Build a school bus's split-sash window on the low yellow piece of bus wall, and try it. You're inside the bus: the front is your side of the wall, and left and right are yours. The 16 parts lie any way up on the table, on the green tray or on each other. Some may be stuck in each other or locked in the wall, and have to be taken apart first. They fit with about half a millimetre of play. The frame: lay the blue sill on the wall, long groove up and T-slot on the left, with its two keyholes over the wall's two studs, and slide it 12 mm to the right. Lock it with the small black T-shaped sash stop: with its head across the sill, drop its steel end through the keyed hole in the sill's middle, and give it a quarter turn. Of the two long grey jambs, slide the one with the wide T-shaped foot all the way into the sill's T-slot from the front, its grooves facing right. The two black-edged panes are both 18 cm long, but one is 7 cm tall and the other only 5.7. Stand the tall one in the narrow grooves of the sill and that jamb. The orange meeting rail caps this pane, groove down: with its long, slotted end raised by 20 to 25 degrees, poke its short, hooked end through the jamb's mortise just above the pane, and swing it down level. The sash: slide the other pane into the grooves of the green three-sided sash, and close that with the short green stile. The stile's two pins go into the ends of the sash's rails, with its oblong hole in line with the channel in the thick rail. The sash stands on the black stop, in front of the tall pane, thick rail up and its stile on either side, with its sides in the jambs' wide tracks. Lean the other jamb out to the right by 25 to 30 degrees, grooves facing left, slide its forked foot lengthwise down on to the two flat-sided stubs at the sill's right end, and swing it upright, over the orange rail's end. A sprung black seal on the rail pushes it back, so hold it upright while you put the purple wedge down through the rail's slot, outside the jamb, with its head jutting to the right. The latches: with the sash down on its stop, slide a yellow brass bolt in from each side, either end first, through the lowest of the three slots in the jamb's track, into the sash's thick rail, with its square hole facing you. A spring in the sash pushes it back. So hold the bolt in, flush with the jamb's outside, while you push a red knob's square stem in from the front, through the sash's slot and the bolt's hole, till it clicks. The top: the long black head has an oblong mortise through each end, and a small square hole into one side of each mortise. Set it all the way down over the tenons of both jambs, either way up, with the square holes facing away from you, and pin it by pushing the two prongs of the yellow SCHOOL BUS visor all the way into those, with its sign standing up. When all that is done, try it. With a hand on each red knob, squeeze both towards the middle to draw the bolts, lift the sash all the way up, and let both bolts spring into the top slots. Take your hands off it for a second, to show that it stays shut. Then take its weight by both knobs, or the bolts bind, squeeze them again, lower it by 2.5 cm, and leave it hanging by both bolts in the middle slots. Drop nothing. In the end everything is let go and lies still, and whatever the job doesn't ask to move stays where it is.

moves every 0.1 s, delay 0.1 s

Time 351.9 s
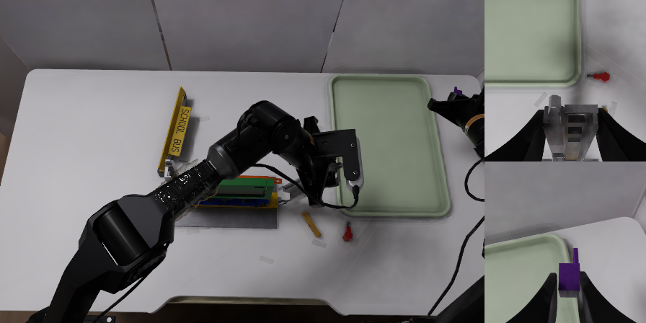C568 R625702368512558581597510479014 L547684316555584499498500400036

R518507482495523511490
R514510480494522512490
R511511478494522512490
R508513476493521513490
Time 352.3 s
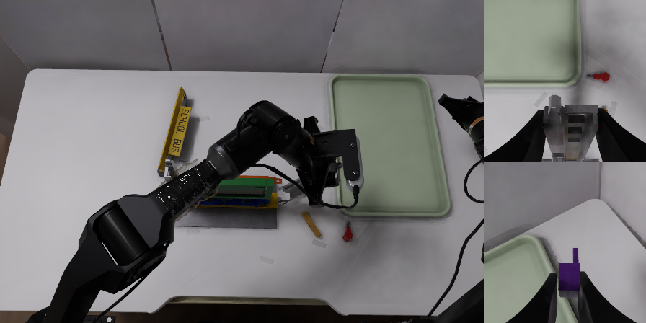C568 R631703362526564573586520452014 L547684316555584499498500400036

R505515475493521514490
R501517473492520515490
R498518473491519515490
R494519472490518516490
